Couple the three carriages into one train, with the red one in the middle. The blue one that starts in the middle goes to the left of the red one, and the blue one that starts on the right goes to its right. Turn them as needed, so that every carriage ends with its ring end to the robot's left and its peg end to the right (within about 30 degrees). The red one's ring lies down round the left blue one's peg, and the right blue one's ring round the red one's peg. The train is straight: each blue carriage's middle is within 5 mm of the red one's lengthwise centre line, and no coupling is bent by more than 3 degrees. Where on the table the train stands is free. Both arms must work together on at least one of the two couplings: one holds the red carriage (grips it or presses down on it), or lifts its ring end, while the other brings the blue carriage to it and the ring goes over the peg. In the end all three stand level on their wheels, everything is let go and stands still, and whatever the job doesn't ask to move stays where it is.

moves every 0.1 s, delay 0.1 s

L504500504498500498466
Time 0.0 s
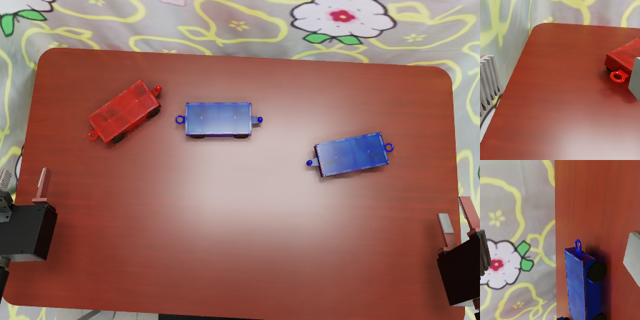C579 R606672262499536593498593464070e578643127 L401669278497536593600498504071e404658139

R498498501 L507498509496499496466
R498498501 L508497511496499495476
L508497511496499495488
L508497511496499496500
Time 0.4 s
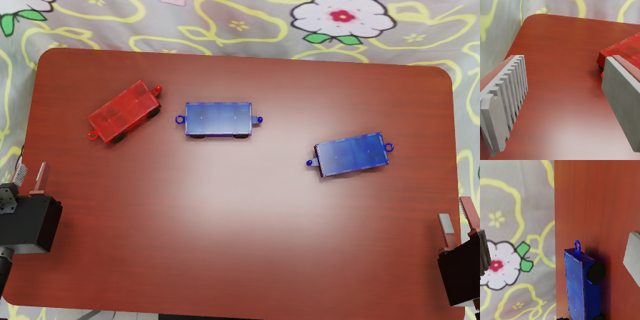C579 R606673262500536593498593464070e578643127 L404669281499542591600493505040e404661145

L506496509497499496500
L506497508497498496500
L508498509496498495500
L508497511496498495500e498507526
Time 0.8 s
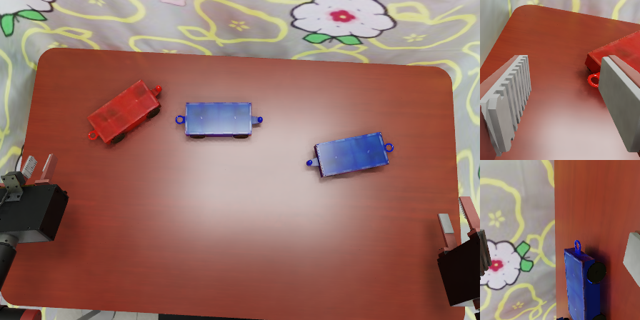C579 R606673262500536593498593464070e578643127 L408669285500548588599487507037e406665155

L508497511496498495500e498506527
L508498510496499496500
L505498507498499497500
L505497507497498496500
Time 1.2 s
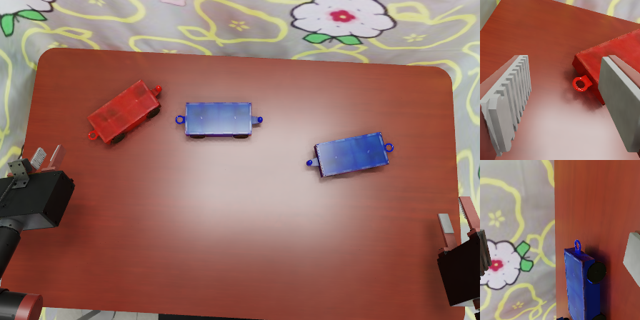C579 R606673262499536593498593464070e578643127 L411669289502553585598481509037e406667166

L508499509495498495500
L509497510496498495500
L509498510496498495500
L508498510496498495500
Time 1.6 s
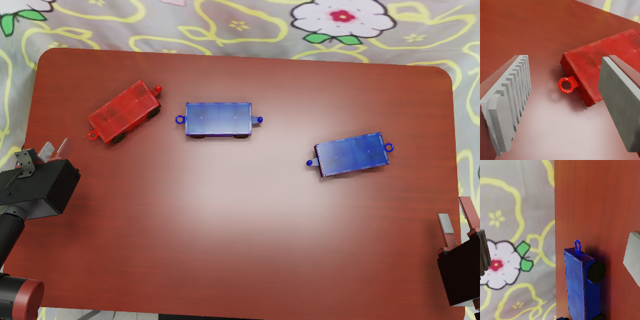C579 R606673262499536593498593464070e578643127 L415669292504559580596475513037e409668176

L508498509495497495500
L509499509494497495500
L510499509495497495500
L510499509495497494500
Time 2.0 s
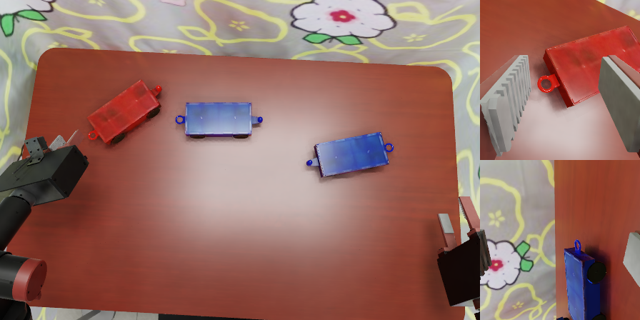C579 R606673262499536593498593464070e578643127 L420670295507566575594470518037e413667187

L507499508496498495500
L507499508496497496500
L509500508495496495500
L510499508495496494500
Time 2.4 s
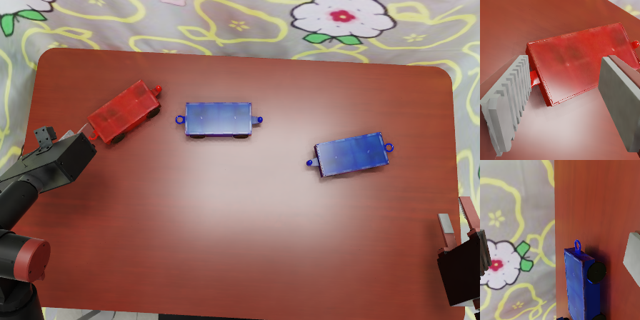C579 R606673262499536593498593464070e578643127 L424670299509571570591465524037e417666195

L510500508494497494500
L506499506496498496500
L507499506496497496500
L510501507494496495500
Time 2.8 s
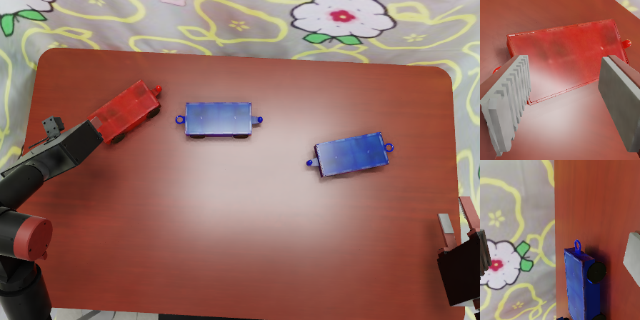C579 R606673262499536593498593464070e578643127 L429671301512576564587461530037e422663203

L511500508494496495500
L510500508494495495500
L510501508494495494500
L511501507494495494500
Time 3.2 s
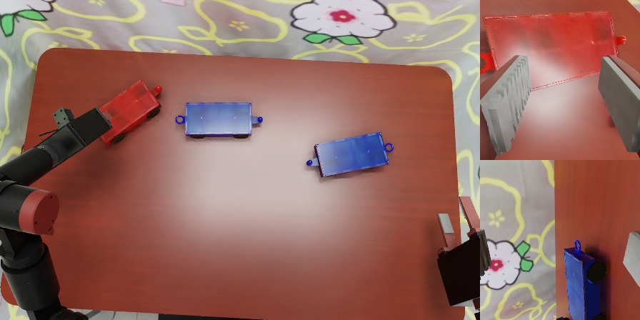C579 R606673262499536593498593464070e578643127 L433672304515581557582458539037e426659211

L512501507493495495500
L510501506494496495500
L510501506494495495500
L511502506493494495500
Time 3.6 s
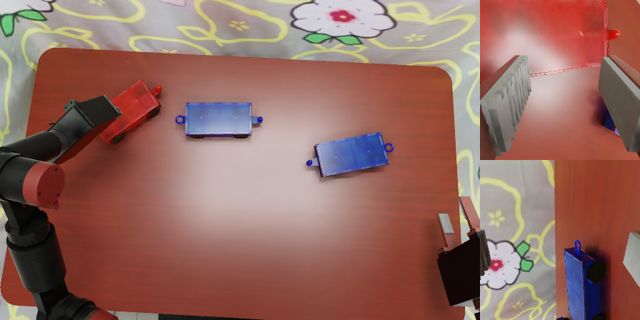C579 R606673262499536593498593464070e578643127 L438673306518586549576457548037e431655217

L511502506493494495500
L509501505495495496500
L509501504495495496500
L511503504493494495500
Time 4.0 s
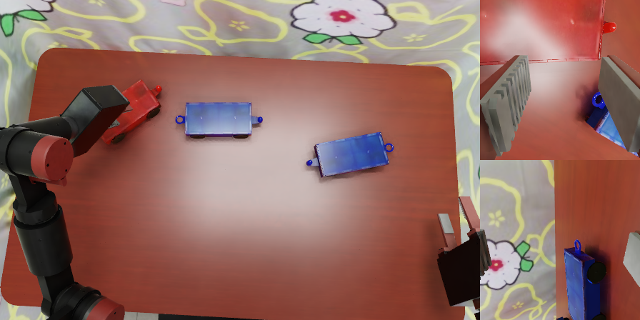C579 R606673262499536593498593464070e578643127 L443674308520589541569457558037e434650222

L512503505492494495500
L508502504495495496500
L508502504495494496500
L511504503492493496500
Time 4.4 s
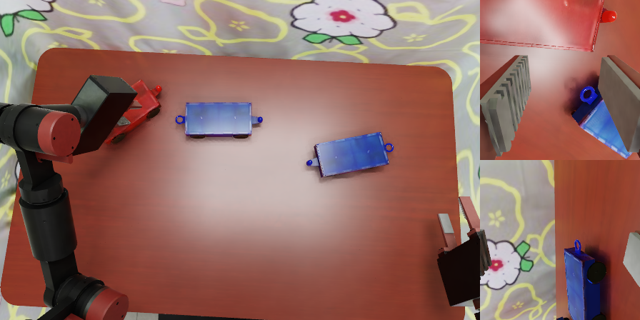C579 R606673262499536593498593464070e578643127 L448676309523591533562460568037e437646226

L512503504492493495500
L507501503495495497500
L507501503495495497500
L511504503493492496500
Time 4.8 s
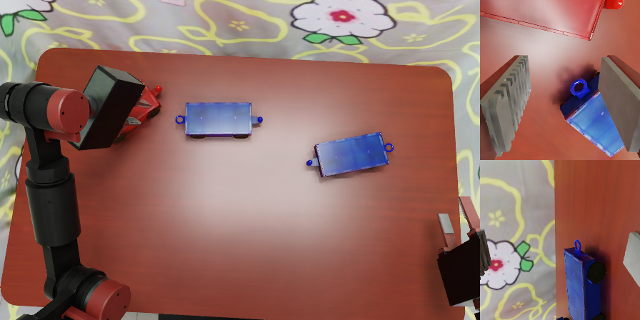C579 R606673262499536593498593464070e578643127 L452678310526593525554464577037e440641230

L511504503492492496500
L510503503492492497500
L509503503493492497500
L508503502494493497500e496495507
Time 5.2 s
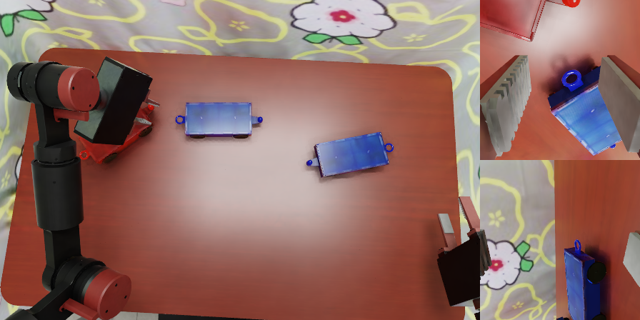C579 R606673262499536593498593464070e578643127 L457680310528595516543472586037e441636234

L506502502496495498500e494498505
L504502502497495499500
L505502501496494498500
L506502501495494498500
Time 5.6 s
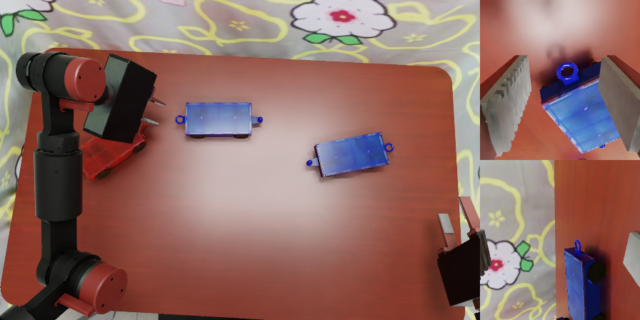C579 R606673262499536593498593464070e578643127 L459681311530595512535478591037e440634236

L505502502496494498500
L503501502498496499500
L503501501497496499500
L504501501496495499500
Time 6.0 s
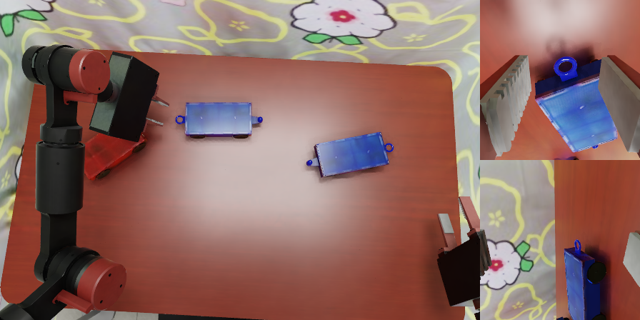C579 R606673262499536593498593464070e578643127 L461682310531595508528483594037e440632238

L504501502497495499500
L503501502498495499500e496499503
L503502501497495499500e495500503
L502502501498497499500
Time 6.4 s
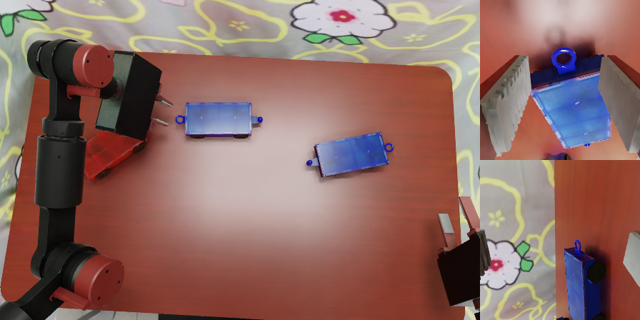C579 R606673262499536593498593464070e578643127 L464683310533594505522488597037e440630239

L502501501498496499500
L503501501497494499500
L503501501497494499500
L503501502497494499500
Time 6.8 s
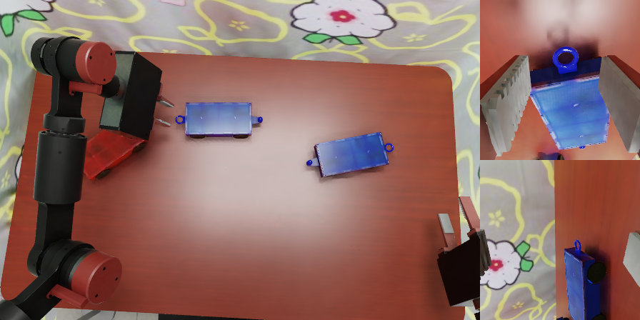C579 R606673262499536593498593464070e578643127 L464683310533594503516492598037e439629240

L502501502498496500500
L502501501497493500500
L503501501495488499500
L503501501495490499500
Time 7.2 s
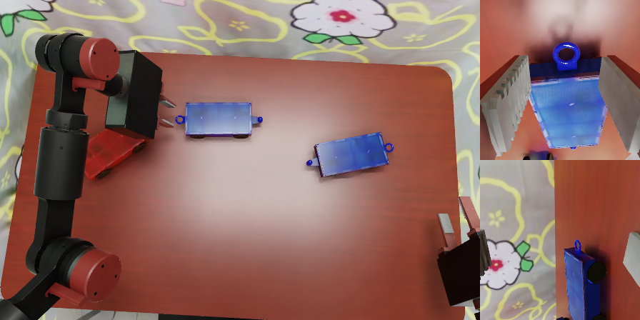C579 R606673262499536593498593464070e578643127 L466684310534594501506497600037e440627241

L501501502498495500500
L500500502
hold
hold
